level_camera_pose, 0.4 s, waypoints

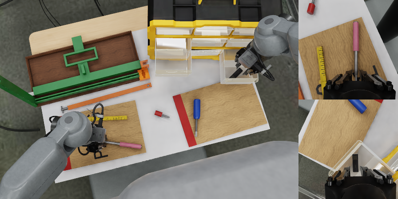R 319 1099 341, 1 100 -1, -70 1 71, 27. L -157 1178 101, 21 98 -2, -14 1 -99, 20. Camera 1197, 0 98 21, 100 0 0
R580775335501600499430501571027 L461794275521598498486501401020

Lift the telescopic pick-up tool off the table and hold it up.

R581767330494599509436489576028 L461794275521598498486501401000
